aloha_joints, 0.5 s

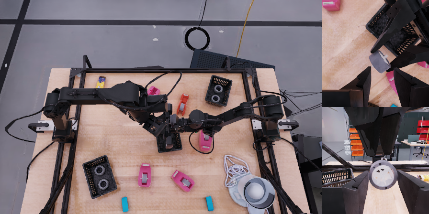R joints 0 115 53 61 0 0, 0 76 177, 0 100 0, 100 0 0, 34. L joints 0 105 107 -82 0 -51, -3 93 216, 0 -18 -98, -63 -76 13, 29. Camera -302 61 1060, 40 -3 -92, -1 -100 3
[0.003, 1.830, 1.862, -1.424, -0.002, -0.895, 0.34, 0.004, 2.005, 0.932, 1.061, 0.003, 0.006, 0.40]

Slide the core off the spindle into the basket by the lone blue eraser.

[-0.005, 1.812, 1.836, -1.404, -0.011, 0.011, 0.34, 0.004, 2.005, 0.932, 1.061, 0.003, 0.006, 0.00]
